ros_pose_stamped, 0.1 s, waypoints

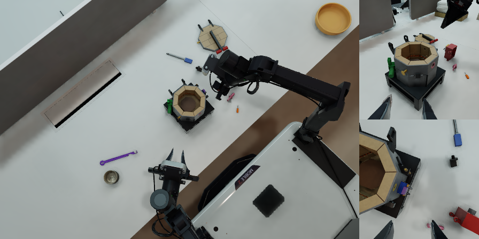R 385 -134 210, 39 20 -90, 33 -94 -6, 40. L 292 154 223, 58 -79 -20, -81 -59 -2, 33. Camera 204 200 1200, 17 -13 -98, -69 -73 -2
right_pose: {position: {x: 0.3846, y: -0.1342, z: 0.2101}, orientation: {x: -0.962, y: -0.156, z: -0.215, w: 0.067}}
right_gripper: {position: 0.0396}
left_pose: {position: {x: 0.2915, y: 0.1537, z: 0.2232}, orientation: {x: 0.689, y: -0.356, z: 0.566, w: 0.281}}
left_gripper: {position: 0.0334}

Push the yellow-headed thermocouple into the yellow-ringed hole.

right_pose: {position: {x: 0.3986, y: -0.1729, z: 0.2096}, orientation: {x: -0.933, y: -0.259, z: -0.230, w: 0.101}}
right_gripper: {position: 0.0351}
left_pose: {position: {x: 0.2920, y: 0.1530, z: 0.2235}, orientation: {x: 0.691, y: -0.355, z: 0.564, w: 0.279}}
left_gripper: {position: 0.0333}
